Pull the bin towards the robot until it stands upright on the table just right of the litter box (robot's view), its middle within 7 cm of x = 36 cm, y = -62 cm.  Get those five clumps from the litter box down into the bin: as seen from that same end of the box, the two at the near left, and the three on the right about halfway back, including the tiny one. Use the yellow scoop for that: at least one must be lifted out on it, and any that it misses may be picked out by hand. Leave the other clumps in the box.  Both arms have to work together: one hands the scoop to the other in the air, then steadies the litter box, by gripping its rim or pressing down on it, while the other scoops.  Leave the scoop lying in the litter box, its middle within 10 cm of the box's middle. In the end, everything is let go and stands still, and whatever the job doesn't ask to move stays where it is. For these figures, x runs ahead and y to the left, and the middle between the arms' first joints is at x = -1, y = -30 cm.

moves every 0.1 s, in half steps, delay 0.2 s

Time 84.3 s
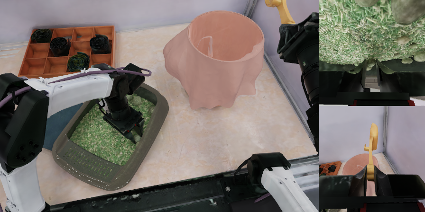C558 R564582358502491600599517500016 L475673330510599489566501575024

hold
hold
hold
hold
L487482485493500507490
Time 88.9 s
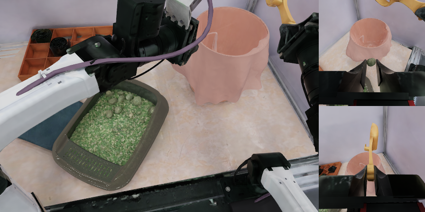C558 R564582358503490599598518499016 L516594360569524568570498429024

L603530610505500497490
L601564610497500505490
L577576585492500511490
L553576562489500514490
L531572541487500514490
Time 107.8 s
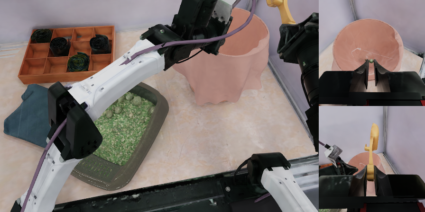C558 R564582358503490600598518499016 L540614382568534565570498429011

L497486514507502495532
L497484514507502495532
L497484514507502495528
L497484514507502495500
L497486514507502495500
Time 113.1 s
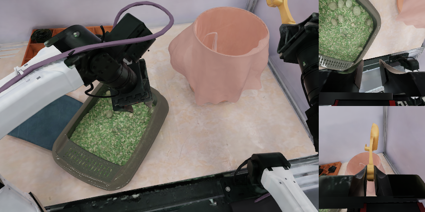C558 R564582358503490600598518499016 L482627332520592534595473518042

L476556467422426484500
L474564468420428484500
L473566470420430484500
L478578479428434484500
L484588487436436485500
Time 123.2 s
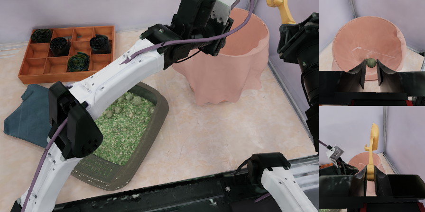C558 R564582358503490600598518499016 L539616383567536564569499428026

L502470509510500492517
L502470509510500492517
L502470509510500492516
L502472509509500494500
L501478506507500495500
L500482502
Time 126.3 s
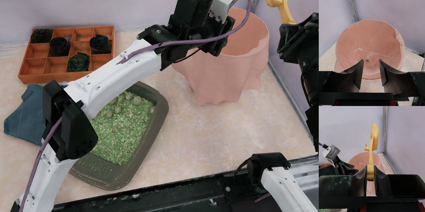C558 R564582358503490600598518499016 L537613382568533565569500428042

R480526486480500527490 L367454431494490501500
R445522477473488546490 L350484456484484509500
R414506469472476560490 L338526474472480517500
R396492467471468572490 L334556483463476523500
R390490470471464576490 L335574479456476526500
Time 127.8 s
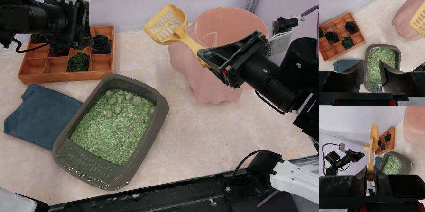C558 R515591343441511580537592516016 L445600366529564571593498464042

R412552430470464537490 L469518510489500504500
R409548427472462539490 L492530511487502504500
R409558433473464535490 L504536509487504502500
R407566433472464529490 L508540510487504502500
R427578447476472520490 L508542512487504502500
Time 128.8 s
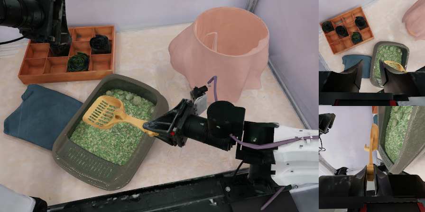C558 R485631320413523544521597491016 L434599367523568570595500469042

R496550491498500502490
R497558493496500497490
R499552494495500495490
R500544498495500495490
R500528498496500497490
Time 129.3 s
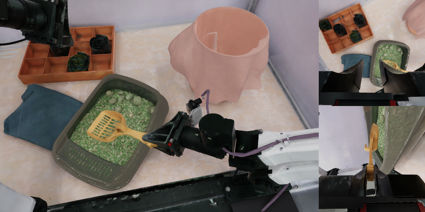C558 R484644318414529542526596488016 L434601367523569568595499469042

R500522498496500497490
R502520498
R504518499496500497490
R504514499
R504508499
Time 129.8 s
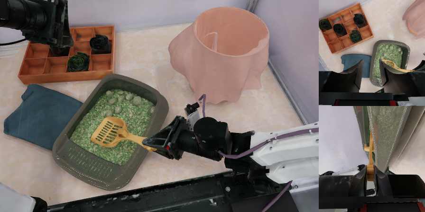C558 R484650318415533541530594486016 L434601367523569568595499469042

R503508496
R503506496
R503506496
R504506499
R504506499500500500523
R504504499500500500523
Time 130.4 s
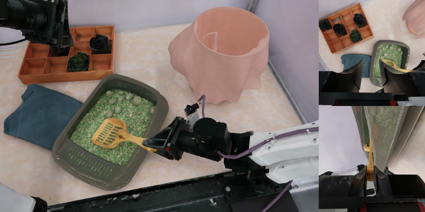C558 R484651318415534541531594486016 L434601367523569568595499469042

R502504498500500498521
hold
hold
hold
hold
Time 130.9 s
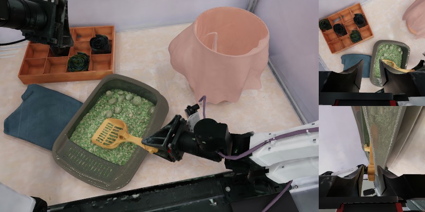C558 R484651318415534541530594486038 L434601367523569568595499469042

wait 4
R511512496497496493500
R522524490494492489500
R542526492491488486500
R558528497489486484500
R572524508489492482500
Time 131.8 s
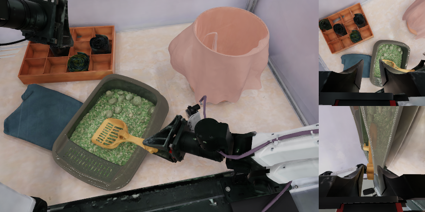C558 R486652317415535539532594485038 L434601367523569568595499469042

R575522511488496479500
R561494502492498480500
R544464494495500483500
R517426485500496492500
R505402487504496501500
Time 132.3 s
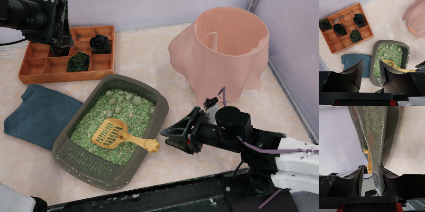C558 R498649323418539543533592480038 L434601367523569568595499469042

R496414487507494505500
R496428491509494508500
R497452495505496505500
R496466499505498503500
R496472499505498503500
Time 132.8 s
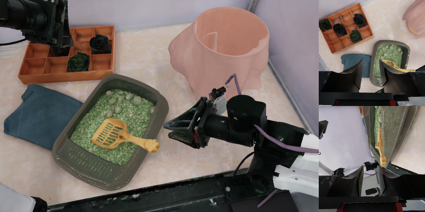C558 R499634321416535542531594483038 L434601367523569568595499469042

R494474499505498503500
R494474499505498503500
R494474499505498503500
R496476501505498503500
R498484502
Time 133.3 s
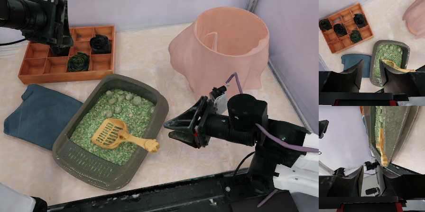C558 R499633321416535541531594483038 L434601367523569568595499469042

R498496502
hold
hold
hold
hold
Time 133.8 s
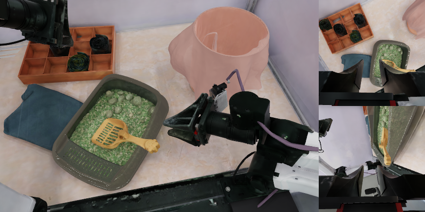C558 R499630321415533542530594485038 L434601367523569569595499469042

hold
hold
hold
hold
hold
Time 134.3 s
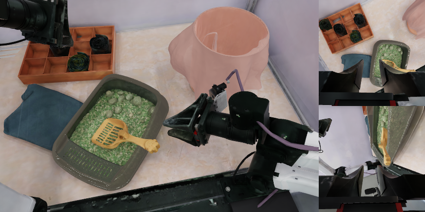C558 R499631321415534541530594485038 L434601367523569569595499469042

hold
hold
hold
hold
hold
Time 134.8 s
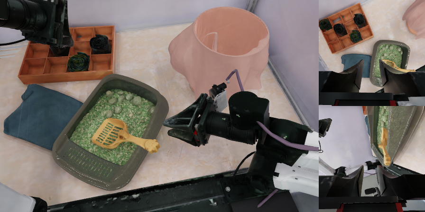C558 R499631321415534541530594485038 L434601367523569569595499469042

hold
hold
hold
hold
hold
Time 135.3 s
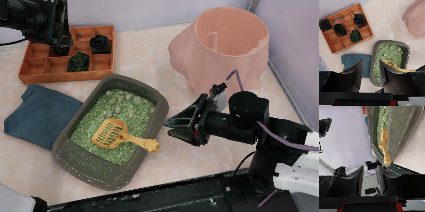C558 R499631321415534541530594485038 L434601367523569569595499469042

done
